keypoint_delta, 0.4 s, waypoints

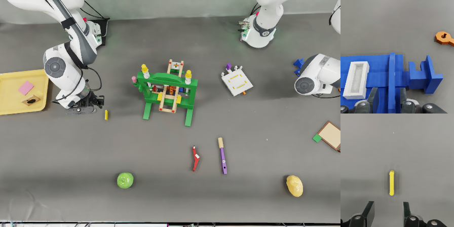R -399 915 352, 0 100 -1, -100 0 -5, 37. L 742 1036 504, 61 70 36, 50 0 -86, 28. Camera 1061, -4 95 32, 100 4 0

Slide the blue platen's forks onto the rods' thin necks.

R500500500505500500496500500 L502501497502500496497500504
